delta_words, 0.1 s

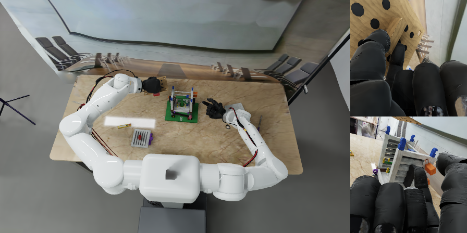R 172 1076 676, -50 -39 78, 53 -84 -8, 27, tips 7 -128 188, 10 -164 189, -3 -130 114, 11 -124 105, 25 -126 96. L -127 1023 744, 1 87 49, 98 -11 16, 11, tips -8 146 197, -10 154 183, -25 138 99, -4 131 97, 12 130 94. Camera 1308, -1 88 47, 100 1 0

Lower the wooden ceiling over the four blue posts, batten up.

R right 0 tipaway 0 open 3t500500500i500500500l500500500 L right 38 near 8 cw 4 tipleft 1 close 11t500500500i500500500
